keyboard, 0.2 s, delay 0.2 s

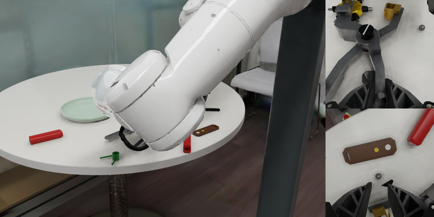R 98 407 953, 0 100 0, -91 0 -41, 26. L -28 451 886, 30 71 63, 91 0 -43, 12. Camera 465, 0 39 92, 100 0 0

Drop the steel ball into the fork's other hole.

R> f15 L> x12
